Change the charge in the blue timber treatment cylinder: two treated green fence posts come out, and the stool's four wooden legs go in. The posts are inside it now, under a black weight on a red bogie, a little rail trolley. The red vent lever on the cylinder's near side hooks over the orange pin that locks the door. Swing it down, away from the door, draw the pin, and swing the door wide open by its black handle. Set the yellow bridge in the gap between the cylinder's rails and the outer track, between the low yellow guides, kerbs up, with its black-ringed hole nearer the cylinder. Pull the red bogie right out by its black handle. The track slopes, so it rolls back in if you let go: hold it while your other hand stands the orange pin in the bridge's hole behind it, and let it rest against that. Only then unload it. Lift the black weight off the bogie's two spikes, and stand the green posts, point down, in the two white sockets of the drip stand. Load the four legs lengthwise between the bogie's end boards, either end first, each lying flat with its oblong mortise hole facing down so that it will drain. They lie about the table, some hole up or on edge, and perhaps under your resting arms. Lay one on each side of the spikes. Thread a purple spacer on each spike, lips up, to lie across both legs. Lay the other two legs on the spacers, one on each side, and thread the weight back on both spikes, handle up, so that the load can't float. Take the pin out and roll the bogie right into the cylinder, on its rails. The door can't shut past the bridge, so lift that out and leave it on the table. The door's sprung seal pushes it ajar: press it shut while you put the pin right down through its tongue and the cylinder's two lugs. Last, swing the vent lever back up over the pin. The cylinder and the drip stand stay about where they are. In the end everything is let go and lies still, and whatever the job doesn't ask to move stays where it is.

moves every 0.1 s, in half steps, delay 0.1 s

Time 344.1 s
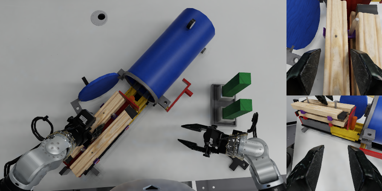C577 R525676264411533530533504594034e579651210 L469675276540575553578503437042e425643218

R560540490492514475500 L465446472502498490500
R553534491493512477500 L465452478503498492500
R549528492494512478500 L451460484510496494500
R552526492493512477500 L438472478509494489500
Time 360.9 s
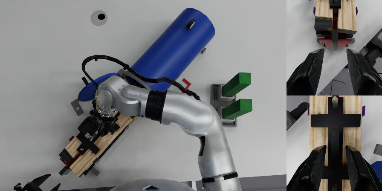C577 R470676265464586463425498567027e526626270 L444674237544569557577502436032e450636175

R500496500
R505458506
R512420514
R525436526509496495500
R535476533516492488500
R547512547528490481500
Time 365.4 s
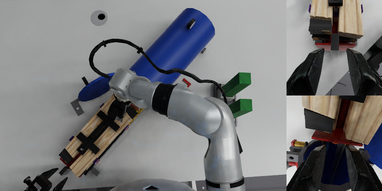C577 R493678290498600506414495550027e528616269 L448680241544569557578502437032e450639176

L511512509
L508508506
L505504503
L505502503500500500494
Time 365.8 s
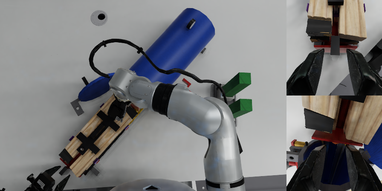C577 R493678290498600506414495550027e528616269 L448682242544570557578502437032e449640177

L503500503500502500494
L503500503502502499488
L501500502502502499488
L501500502502500499488
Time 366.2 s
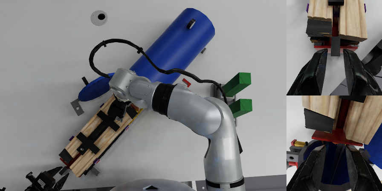C577 R493678290498600506414495550027e528616269 L448682243544570557578503437016e449640177

L504500502500500500491
L504500502500500500492
L504500502500500500494
L504500502502502499495
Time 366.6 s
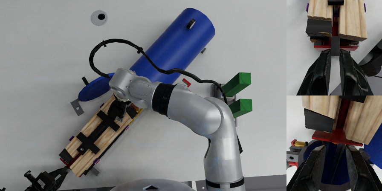C577 R493678290498600506414495550027e528616269 L449682242544570557578502437010e449640177

L504500502502502499495
L504500502502502499504
hold
hold
hold
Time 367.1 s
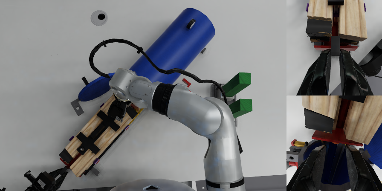C577 R493678290498600506414495550027e528616269 L449682242544570557578502437010e449640177

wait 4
L496500495498500501500
L492500491
L489500488
L487500485497500503500
L487500485
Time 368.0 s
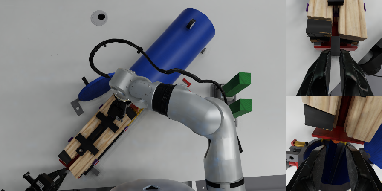C577 R493678290498600506414495550027e528616269 L448682241544570557577502437010e450640176

L485500483495500504500
L487500488495498504500
L491500492
L493500495
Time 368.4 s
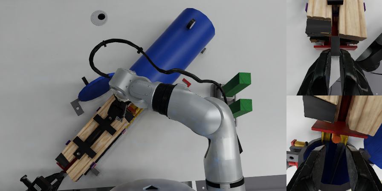C577 R493678290498600506414495550027e528616269 L446681239544571555577502436010e450639176

L495500497
L495500497
L495500497
L495500497
L495500497
L495500497
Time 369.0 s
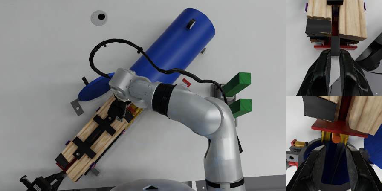C577 R493678290498600506414495550027e528616269 L446681239543571555577502436010e450639176

L497502497
hold
hold
hold
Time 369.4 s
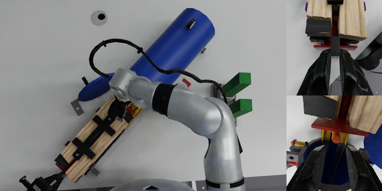C577 R493678290498600506414495550027e528617270 L446681239543572555577502437010e450639176

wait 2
R500516503
R501528507
R501532510
R499522508
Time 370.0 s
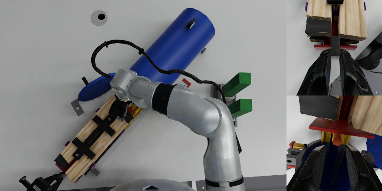C577 R493682291498600505414495551027e528618270 L446681239543572555577502437010e450639176

R498518504
R497518503
R498518501
R498518501
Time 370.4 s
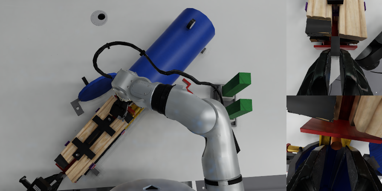C577 R493685292498600506414495551027e528621270 L446681239543572555577502437010e450639176

R498516501
R497516500
R497510500
R497504500
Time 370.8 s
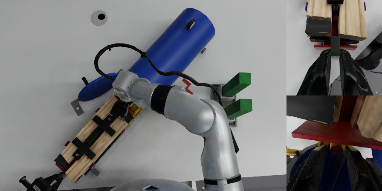C577 R493688292498600506414495551027e527622270 L446681239543572555577502437010e450639176

R497502500500500500478
R497502500500500500478
R497502500500498500490
R497502497500498500490
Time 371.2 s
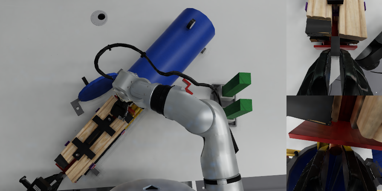C577 R493688292498600506414495551016e527623270 L446681239543572555577502437010e450639176

R497502497500498500490
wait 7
R499482498
R499462498
R506436495
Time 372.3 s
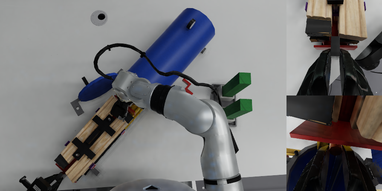C577 R493686292498600506413495550016e528621270 L446681239543572555577502437010e450639176

R509422492498498501490
R511440491
R517448477497490500490
R529446466497484500490
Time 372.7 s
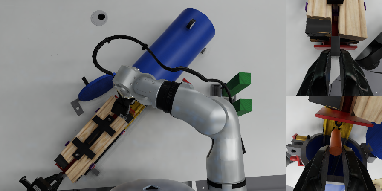C577 R496675291498600507412495548017e532613269 L446681239543572555577502437010e450639176

R534442462498482501490
R539448460496478501490
R548452463497476500490
R550456466497476500490
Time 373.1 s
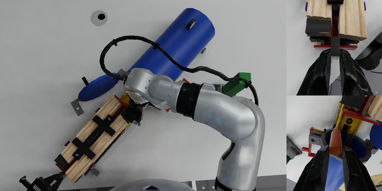C577 R505665287498600506408495539017e542607267 L446681239543572555577502437010e450639176

R554470479497472500490
R560480495498470501490
R552500523500474500490 L518500524506500498500
R543516540502478499490e514514504 L538500546510500494500
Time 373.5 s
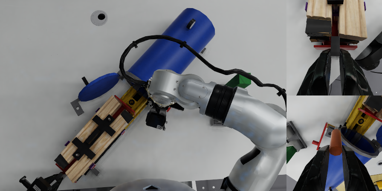C577 R515661286496600504403495524017e551605264 L447682240543571555577502437010e450640176

R525516537502486499490e497508505 L537500545509502492500
R513508521502494499490 L539500548509502492500
R502502506 L546500555511500491500
L540498545511500491500
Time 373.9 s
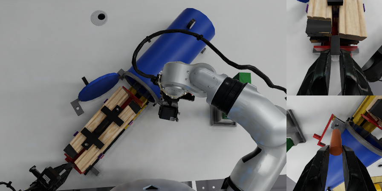C577 R519664290497600504402496519017e552606264 L454682248546566559577502437010e448644179

R497496503 L541498547511500491500
R497496503 L548498554512500489500
R497496503 L541496547509502492500
R497496503 L541496547509502492500e477520531
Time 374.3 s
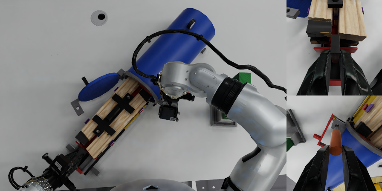C577 R519664290497600504402496519017e552606264 L460682256549561563578502437010e445649183

R497496503 L548496554512502492500e476528540
R498496501e493488495 L541496547511500491500
R498496501e493486495 L544496547511500491500
L549496556511500491500
